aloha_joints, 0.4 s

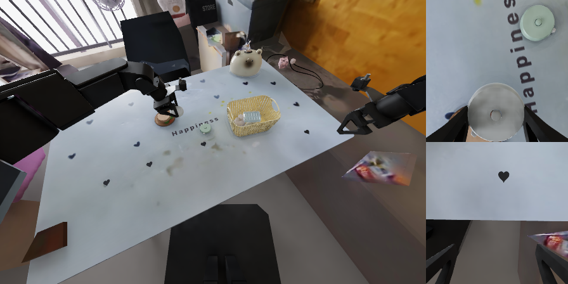R joints -70 80 88 -108 -82 -4 65, 466 -400 154, 15 7 -99, 42 -91 0, 81. L joints 63 -38 -75 67 60 -51 -55, 614 188 80, 6 -33 -94, -99 -17 0, 53. Torso joints 100. Base. Camera 217 24 502, 50 2 -87, -1 -100 -2
[1.108, -0.658, -1.308, 1.177, 1.039, -0.885, -0.961, 0.53, -1.227, 1.398, 1.535, -1.889, -1.437, -0.077, 1.133, 0.81, 0.100, 0.000, 0.000, 0.000]

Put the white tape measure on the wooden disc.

[1.107, -0.682, -1.299, 1.067, 0.975, -0.965, -0.873, 0.32, -1.227, 1.398, 1.535, -1.889, -1.437, -0.077, 1.133, 0.82, 0.100, 0.000, 0.000, 0.000]
